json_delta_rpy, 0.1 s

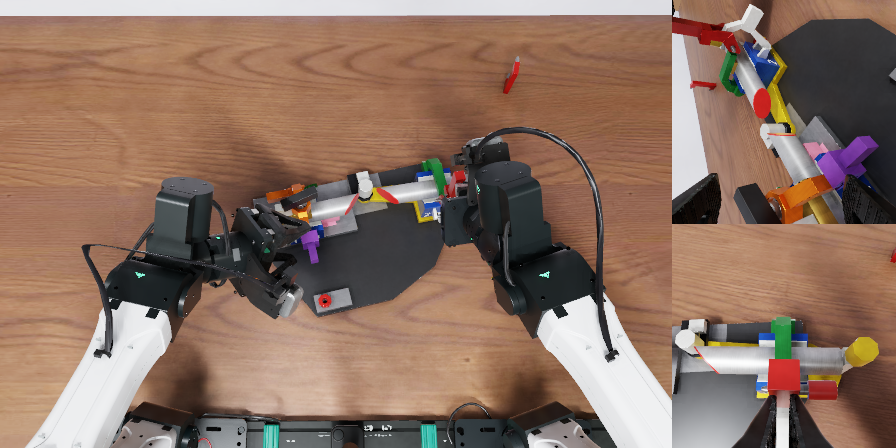R 336 -153 188, 71 12 -69, 16 -99 -1, 8. L 263 79 172, 33 -74 -59, -56 35 -75, 59. Camera 41 24 908, 32 0 -95, 0 -100 0

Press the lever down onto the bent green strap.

{"right": {"position": {"x": 6.0, "y": 0.5, "z": 0.0}, "rotation": {"roll": -0.2, "pitch": 0.9, "yaw": 0.0}, "grip": 0.09}, "left": {"grip": 0.63}}
